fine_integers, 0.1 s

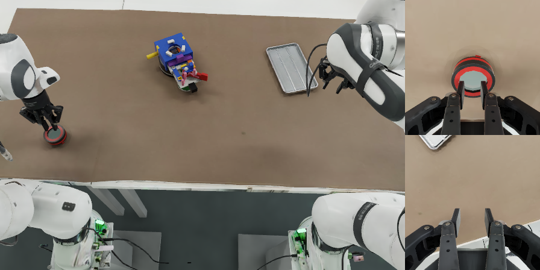R 383 -384 248, 0 0 -100, -37 -93 0, 38. L 307 527 67, -25 -2 -97, 7 -100 0, 27. Camera -181 9 1031, 44 0 -90, 3 -100 2
38326,-38406,24756,-30826,5984,49,3797,30714,52673,6725,31022,1031,-4001,2687

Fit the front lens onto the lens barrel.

38333,-38424,24750,-30825,5993,48,3842,30708,52558,6465,31033,979,-4068,2633
